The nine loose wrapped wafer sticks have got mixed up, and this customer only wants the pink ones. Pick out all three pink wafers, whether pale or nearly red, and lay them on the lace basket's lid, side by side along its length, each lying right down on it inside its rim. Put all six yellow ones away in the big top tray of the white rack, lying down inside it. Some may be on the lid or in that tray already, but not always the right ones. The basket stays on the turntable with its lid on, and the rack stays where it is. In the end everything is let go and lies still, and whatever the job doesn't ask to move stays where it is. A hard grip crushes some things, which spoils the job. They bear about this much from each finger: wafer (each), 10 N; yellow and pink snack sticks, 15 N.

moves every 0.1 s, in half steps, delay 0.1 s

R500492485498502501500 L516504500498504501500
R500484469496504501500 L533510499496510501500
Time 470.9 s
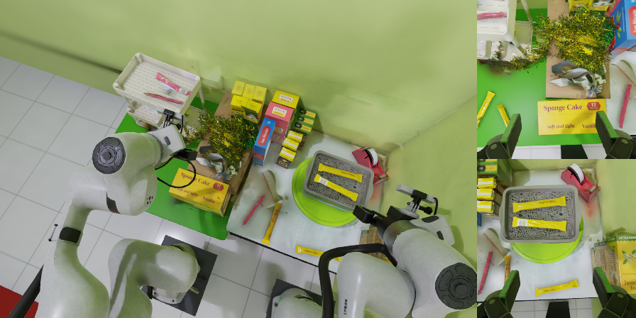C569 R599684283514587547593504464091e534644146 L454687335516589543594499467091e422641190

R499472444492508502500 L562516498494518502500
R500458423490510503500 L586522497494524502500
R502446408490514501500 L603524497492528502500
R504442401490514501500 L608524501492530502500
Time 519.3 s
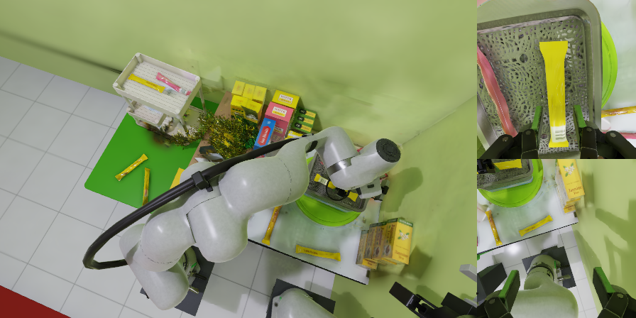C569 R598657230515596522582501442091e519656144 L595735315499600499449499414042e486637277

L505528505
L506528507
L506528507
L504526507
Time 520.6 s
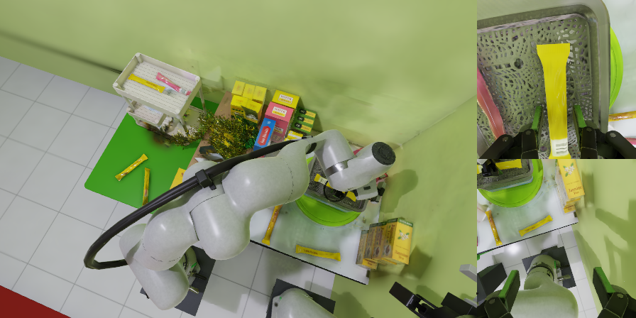C569 R598657230515596522582501442091e519656144 L595740315499600499449499414042e487639279

L505498505
L505496503
L502498501
hold
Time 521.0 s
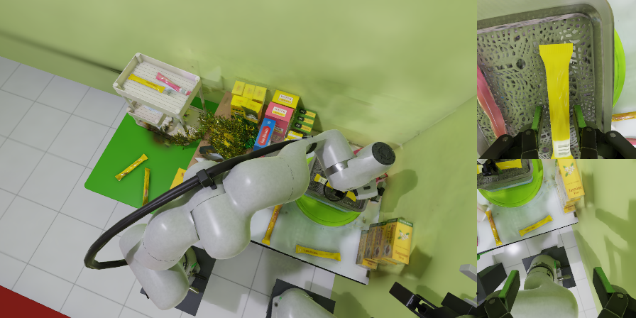C569 R598657230515596522582501442091e519656144 L595740316500600500449500414042e487639279

hold
hold
L499500498500500500482
L499500498500500500482
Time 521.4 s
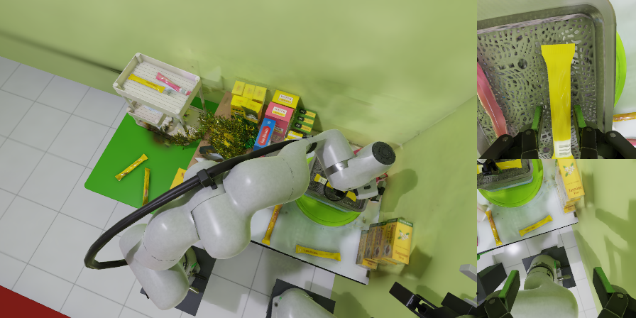C569 R598657230515596522582501442091e519656144 L596740316500600500449500414040e487639279

L499500498500500500484
L499500498500500500494
hold
hold
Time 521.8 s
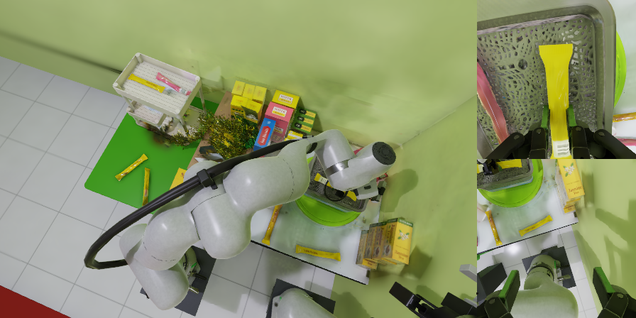C569 R598657230515596522582501442091e519656144 L596740316500600500449500414023e487639279

L498490499
L498480499
L498458499
L498438499
L493428496
L490428494
L487442491
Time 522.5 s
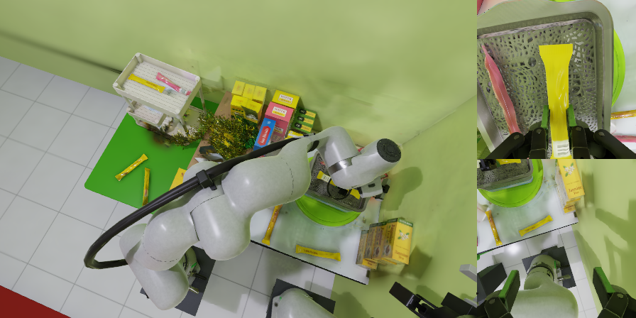C569 R598657230515596522582501442091e519656144 L597734317501600501449501414023e487639278

L487458489
L488474487
L488484487
L488488487
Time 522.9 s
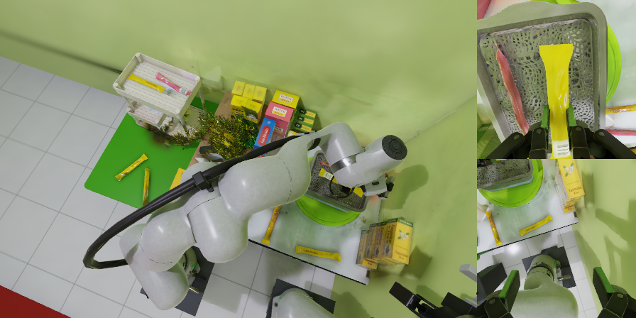C569 R598657230515596522582501442091e519656144 L597729317500600502450502414023e486637277

L488488487
L488488487
L488488487
L491488488
L493490491
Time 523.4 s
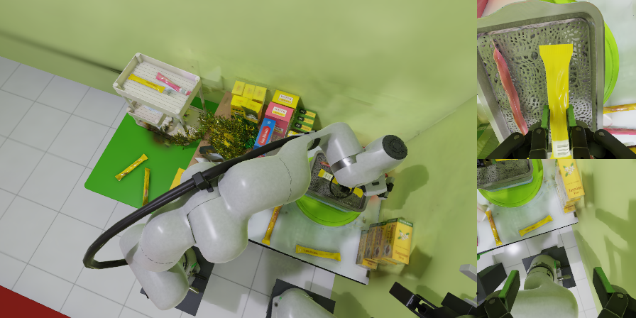C569 R598657230515596522582501442091e519656144 L596729317500600501450501414023e486637277

L495494495
L495498497
hold
L496504501
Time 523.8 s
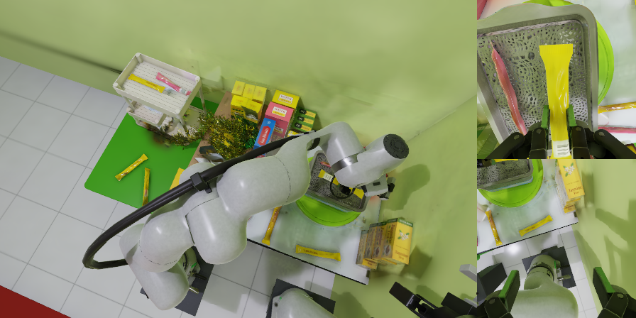C569 R598657230515596522582501442091e519656144 L596727316500600500449500414023e485636277

L496504501
L498504501
hold
hold
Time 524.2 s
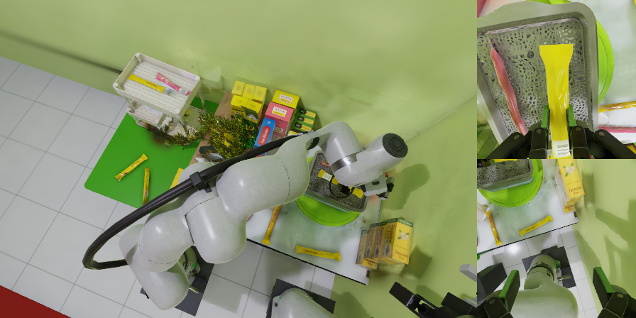C569 R598657230515596522582501442091e519656144 L595728316499600500449499414023e485636277

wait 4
L486498510
L471494516
L448490529
L429486536
L418482541499500498500
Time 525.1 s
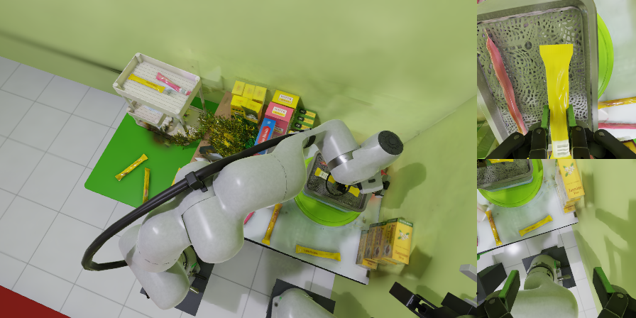C569 R598657230515596522582501442091e519656144 L591727318498600499449499414023e483635277

L412482541
L410482541499498498500
L411484539
L411484539
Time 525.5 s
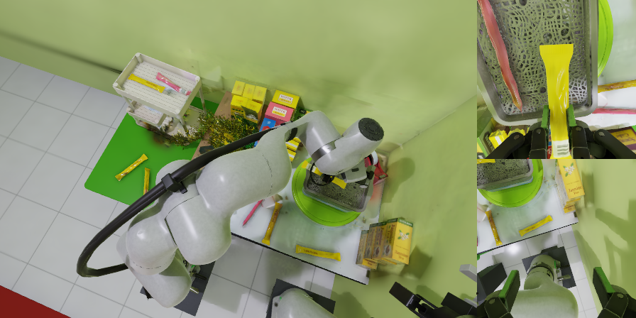C569 R598657230515596522582501442091e519656144 L579725325498600498450497414023e475629276

L414484540502500499500
L414484540
L414482542501500498500
L414482542499500498500
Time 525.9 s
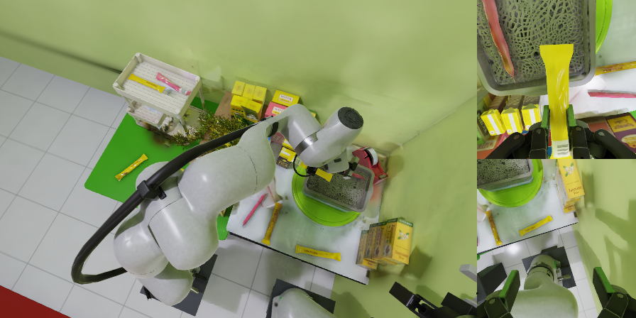C569 R598657230515596522582501442091e519656144 L565723331497600497450496413023e468625273

L415482544
L415482544
L416482542501498498500
L417480539
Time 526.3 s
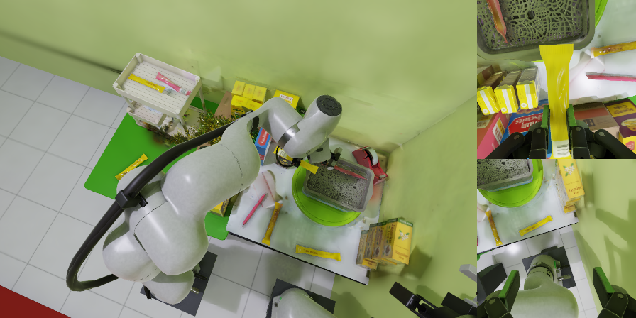C569 R598657230515596522582501442091e519656144 L552721338497600496451495413023e463622271

L417480539499498498500
L418480541
L416480542
L416480542
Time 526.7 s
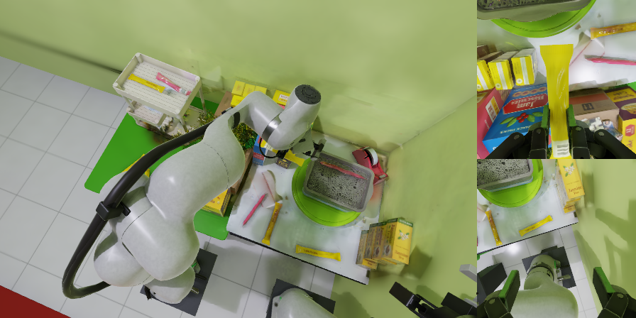C569 R598657230515596522582501442091e519656144 L540719344497600495452495413023e458620268

L416478540498500501500
L415478538
L417478537
L417478537
